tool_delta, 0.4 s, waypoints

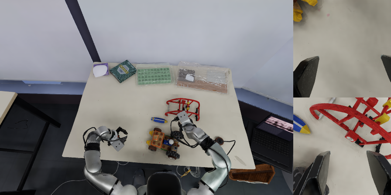R 221 889 320, -1 76 65, 90 -27 34, 48. L -150 907 216, 40 92 4, -71 33 -61, 80. Camera 1021, 0 88 48, 100 0 0

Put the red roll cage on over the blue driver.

R503511537484505566501 L500500500500500500501
